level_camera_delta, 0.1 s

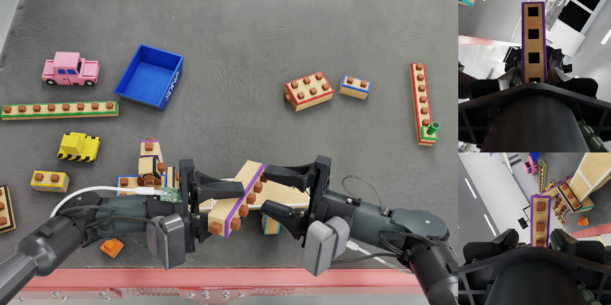R 87 620 259, -88 24 42, 0 87 -50, 44. L 29 616 235, 99 9 15, 1 -87 49, 32. Camera 840, 3 88 47, 100 -3 0

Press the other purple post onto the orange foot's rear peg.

R508503498498502499502 L500500500500500500468
